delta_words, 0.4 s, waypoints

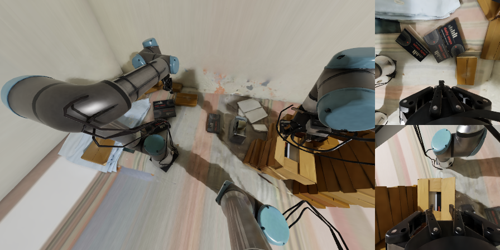R 449 397 216, 25 96 -12, -83 27 49, 49. L -121 483 666, 26 97 -2, 22 -4 97, 1. Camera 760, 0 80 60, 100 0 0

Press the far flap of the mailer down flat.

R left 24 down 3 away 14 tipnear 2 tipright 4 open 1 L right 0 tipaway 0 close 1
